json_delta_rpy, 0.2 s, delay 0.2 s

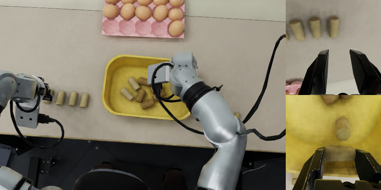R 347 -108 51, 1 -14 -99, 99 10 0, 38. L 272 260 88, 22 11 -97, 3 99 12, 28. Camera 85 -27 904, 25 3 -97, 13 -99 0

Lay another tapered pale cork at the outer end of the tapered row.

{"right": {"position": {"x": 0.0, "y": 0.5, "z": 2.0}, "grip": 0.35}, "left": {"grip": 0.35}}
